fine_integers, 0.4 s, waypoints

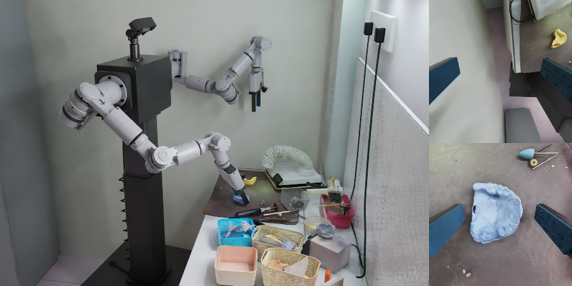R 483 -10 29, 32 30 -90, 68 -73 0, 82. L 424 426 315, 3 2 -100, 4 -100 -1, 94. Camera 942 -1615 884, -32 88 -34, 94 34 0
48265,-974,2926,-27070,-10616,-6244,8235,42373,42589,31549,-31258,-610,-489,9400

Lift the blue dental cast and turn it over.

48526,-720,1960,-27016,-10749,-6228,7549,42374,42588,31551,-31240,-606,-498,9400
